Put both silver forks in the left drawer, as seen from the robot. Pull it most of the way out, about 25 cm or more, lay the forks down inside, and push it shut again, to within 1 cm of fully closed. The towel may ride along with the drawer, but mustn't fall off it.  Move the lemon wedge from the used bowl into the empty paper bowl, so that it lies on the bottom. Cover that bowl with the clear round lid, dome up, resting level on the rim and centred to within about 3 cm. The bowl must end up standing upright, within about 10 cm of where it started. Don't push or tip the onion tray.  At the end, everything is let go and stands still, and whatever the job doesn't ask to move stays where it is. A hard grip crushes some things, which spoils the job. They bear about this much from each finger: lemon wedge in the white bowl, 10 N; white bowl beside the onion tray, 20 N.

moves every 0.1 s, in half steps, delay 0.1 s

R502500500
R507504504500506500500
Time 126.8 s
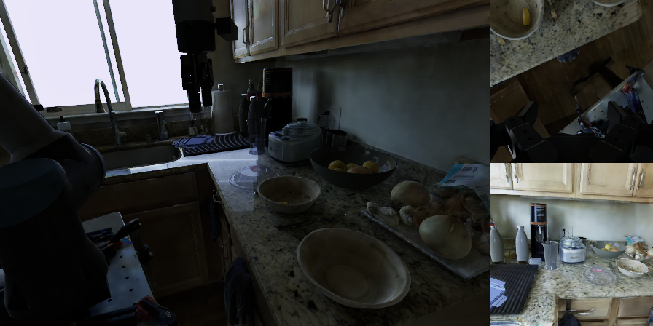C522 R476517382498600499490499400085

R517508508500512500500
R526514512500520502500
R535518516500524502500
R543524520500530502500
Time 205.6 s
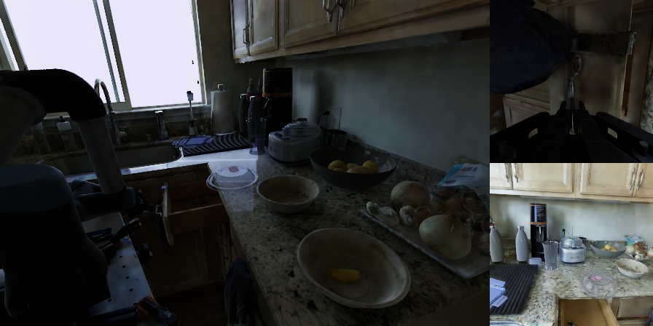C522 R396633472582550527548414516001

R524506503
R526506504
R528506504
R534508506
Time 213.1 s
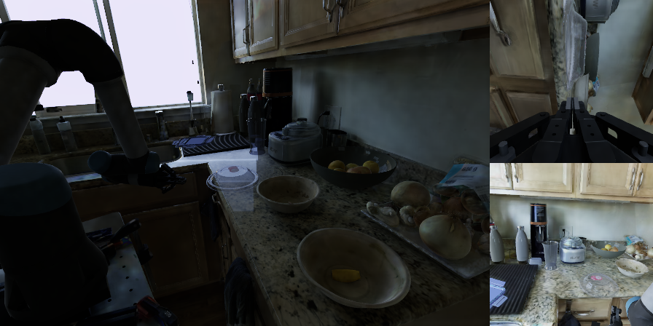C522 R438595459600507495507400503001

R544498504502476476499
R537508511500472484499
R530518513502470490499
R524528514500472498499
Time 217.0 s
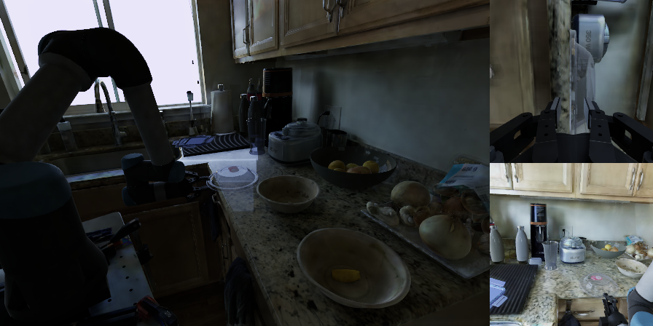C522 R458603467595500530500400501030

R505498503
R505498503
hold
hold
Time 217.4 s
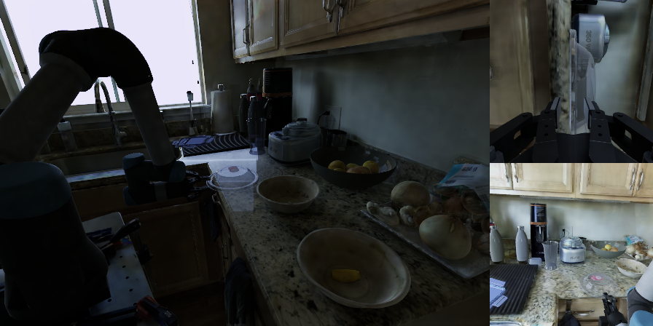C522 R458603467595501530500400501030

hold
hold
R500500500500500500470
R500500500500500500470
R500500500500500500473
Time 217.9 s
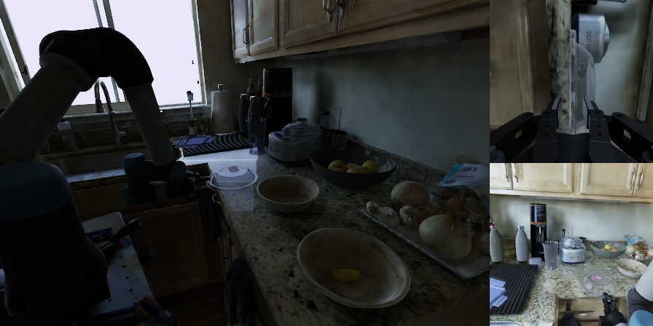C522 R458603467595501530500400501013

R500500500500500500487
R500500500500500500491
R500500500500500500491
R500500500500500500491
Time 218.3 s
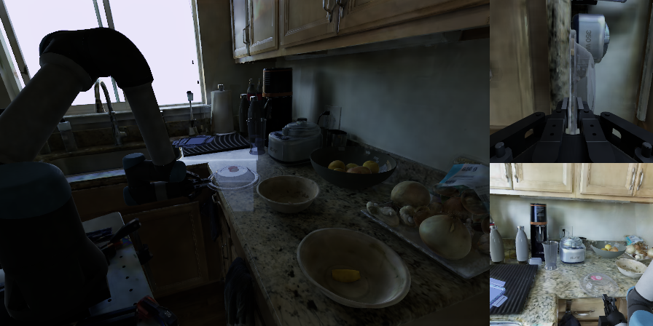C522 R458603467595500530500400501009

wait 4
R505462477
R508426455
R516406424
R517416409
R522420398
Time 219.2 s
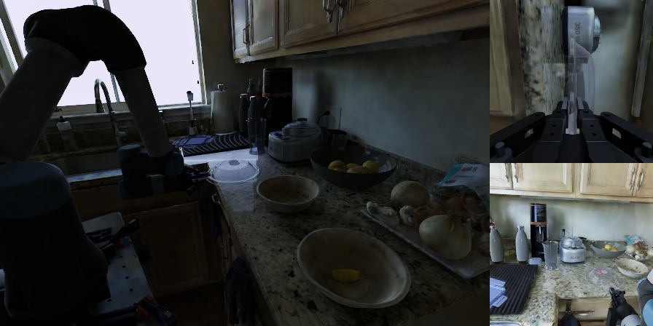C522 R461589456595501530500400501009

R519420400
R521420400
R520422398
R520422398
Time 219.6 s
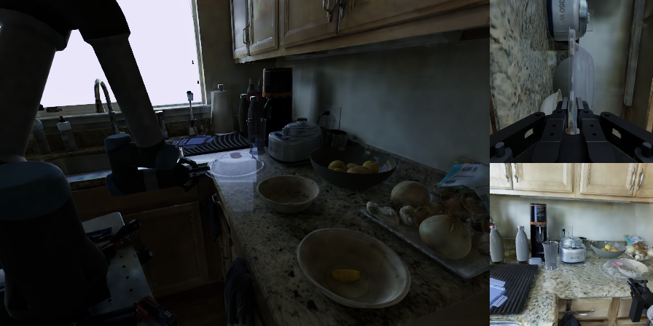C522 R464575437595501530500400501009

R520422398
R512450437
R506478475
hold
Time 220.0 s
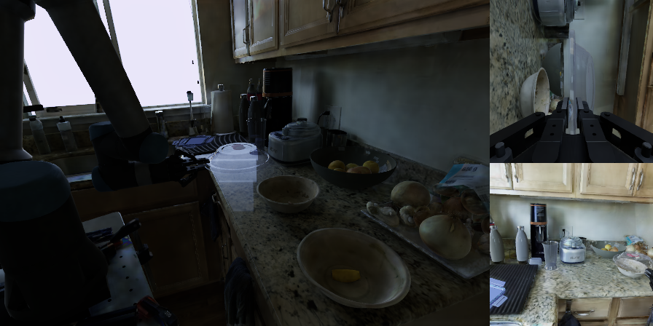C522 R467565425595500530500400501009

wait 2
R512502494500504500491
R548508478500516502491
R597516453499532504491
R644524420501548506491
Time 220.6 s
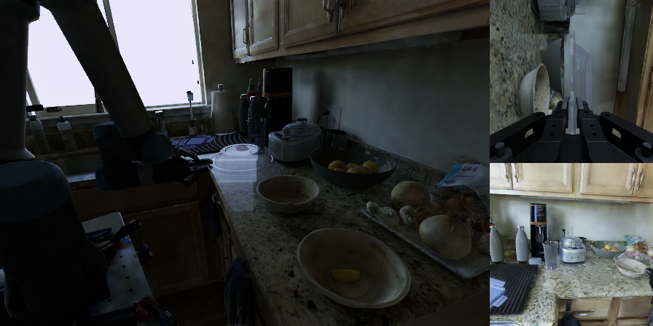C522 R475566421598502522501400501009

R672528388501560506491
R683532356501568506491
R677534328501572506491
R659536309501572506491
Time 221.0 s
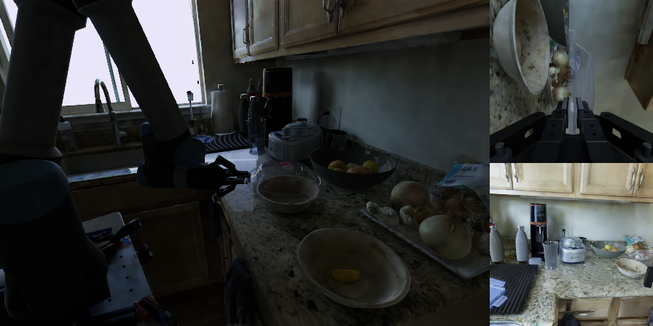C522 R507571397598505481505400499009

R631534305501568506491
R601530320501558504491
R569522354501546502491
R539516404501528502491
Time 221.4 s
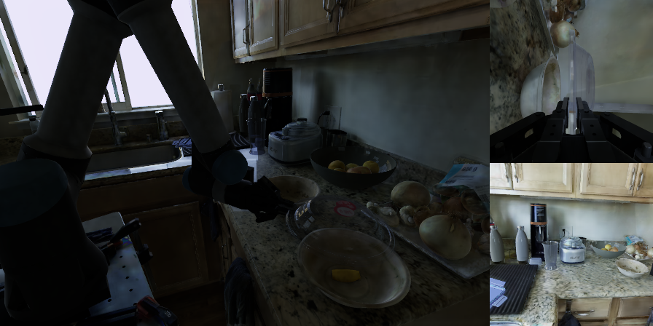C522 R527577364584508446507400496009

R514508458501512502491
R502504490
hold
hold
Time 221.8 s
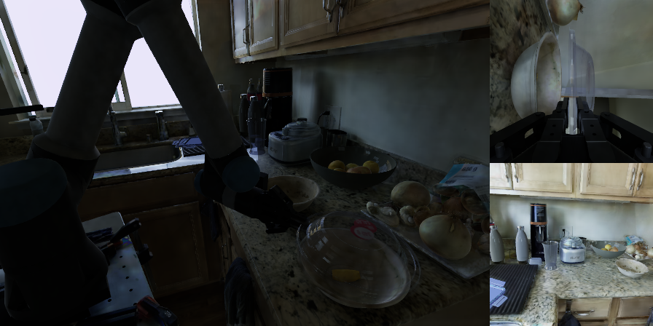C522 R529577359580510441508400495009

hold
R500506500
R500510500
R500512500
R500510500
R502510500
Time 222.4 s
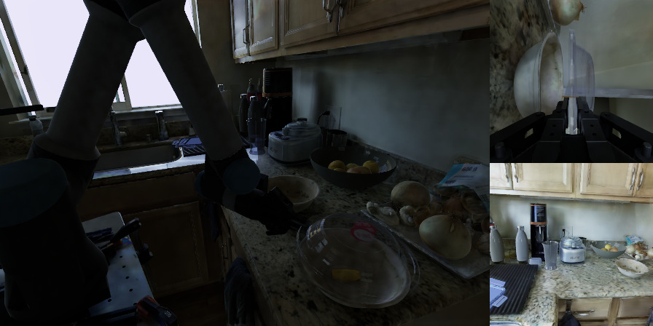C522 R529579359580509441508400495009

R502508500
R500508500
R500508500
R500508500
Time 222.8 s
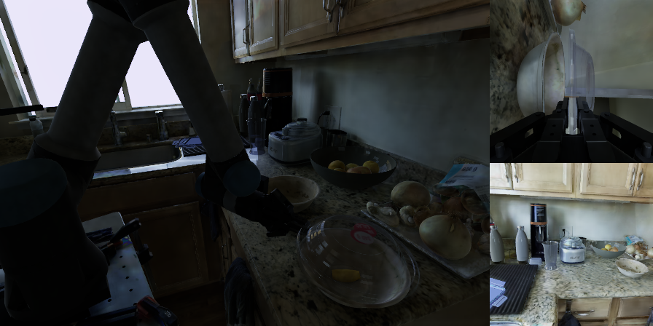C522 R529580359581509441508400495009

R500508500
R500506500
R500506500
R500506500
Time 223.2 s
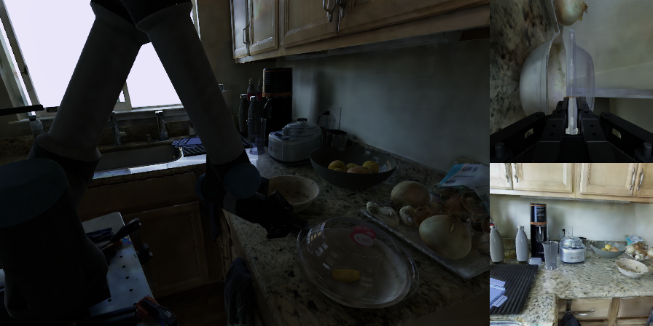C522 R529581359580509441508400495009

R500508500
R500508500
R500506500
R500506500
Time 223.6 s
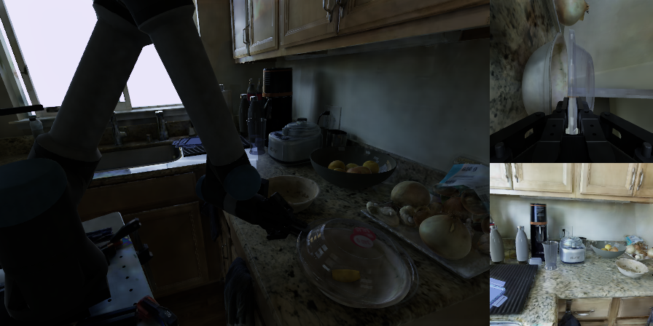C522 R529582359580509441508400495009

R500506500
R500504500
hold
hold
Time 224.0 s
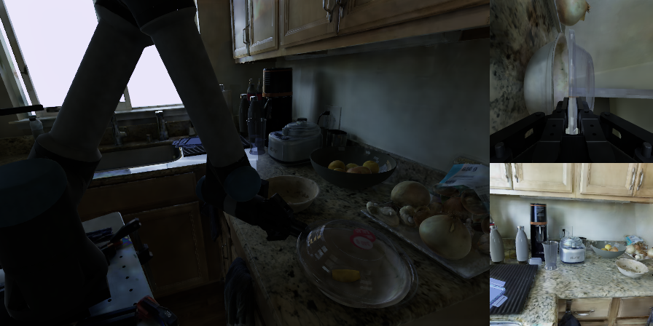C522 R529583359580510441508400495009

hold
R500502500500500500514
R500502500500500500507
R500500500500500500507
hold
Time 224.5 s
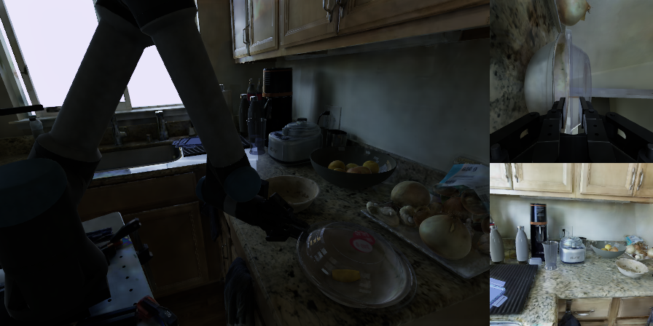C522 R529583359580510441508400495017

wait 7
R495500505
R490502508
R482504514
R478508515
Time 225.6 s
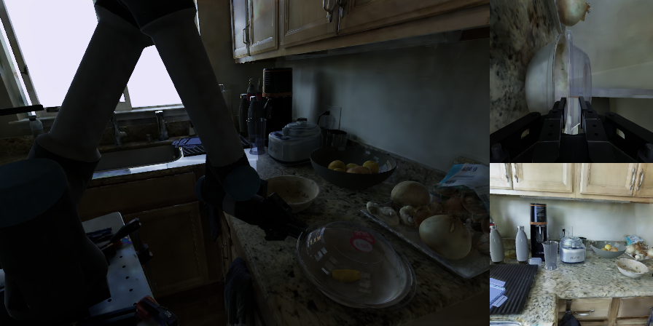C522 R528583360580509441508400495016

R473510518
R479508512
R464488524
R447470535
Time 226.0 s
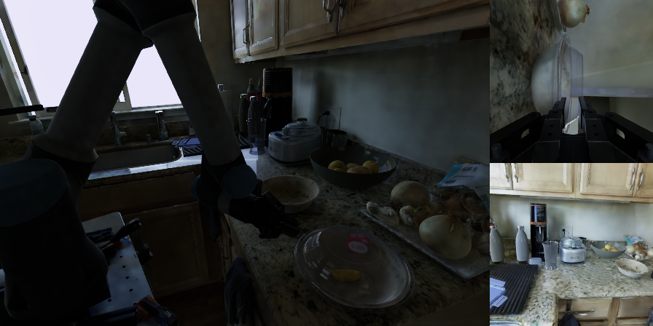C522 R524583363580509441508400495016

R446438537
R461418526
R483440512
R492474506
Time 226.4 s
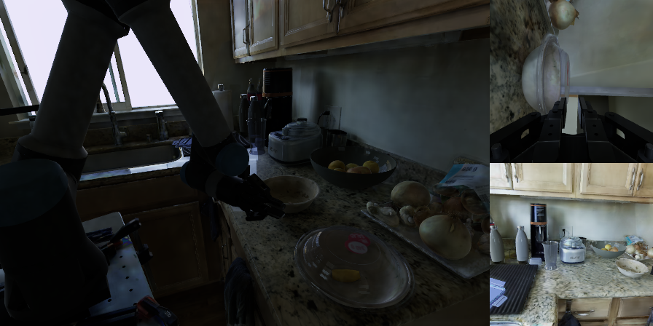C522 R516571369580509441508400495016

hold
hold
hold
R490466506500500500540
R483432512500500500540
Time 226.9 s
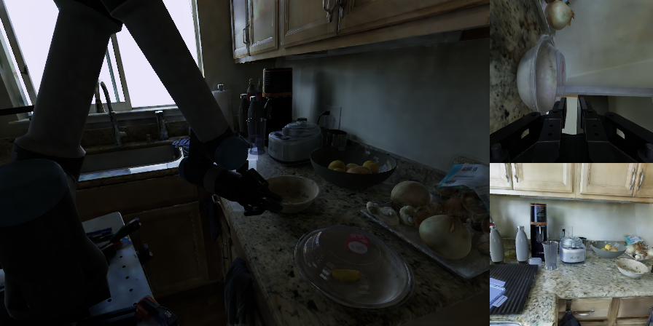C522 R516570369580510441508400495018

R478404517500500498540
R478404515500500500540
R486440509500500500540
R495474505500500500532
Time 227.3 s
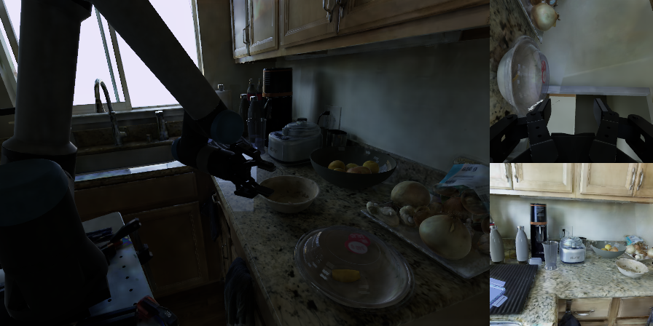C522 R512553372580509441508400495064

R500500502500500500521
R500500500500500500509
hold
hold
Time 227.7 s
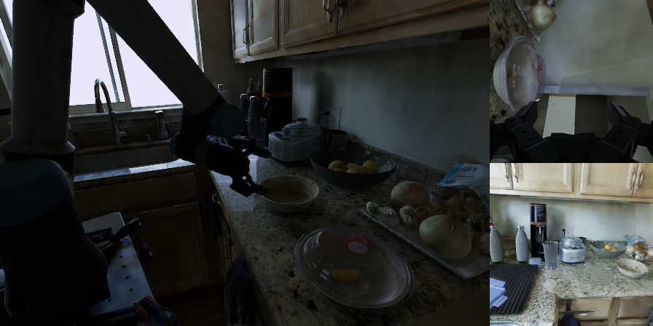C522 R512553372580509441508400495085

hold
hold
hold
hold
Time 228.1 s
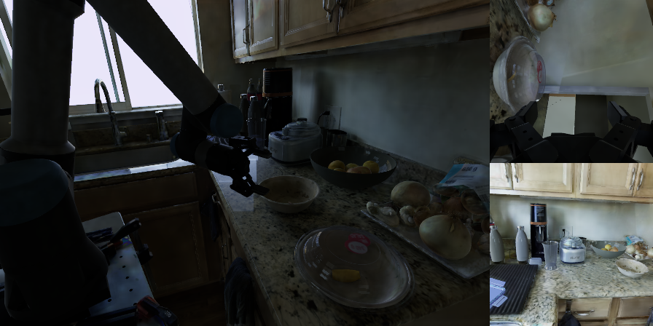C522 R512553372580509441508400495085

hold
hold
hold
hold
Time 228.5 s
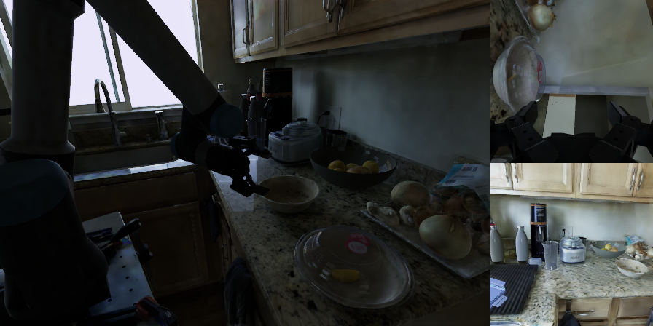C522 R512553372580509441508400495085

hold
hold
hold
hold
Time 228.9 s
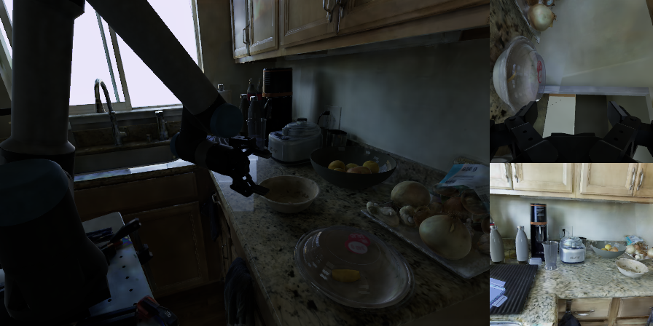C522 R512553372580509441508400495085

done
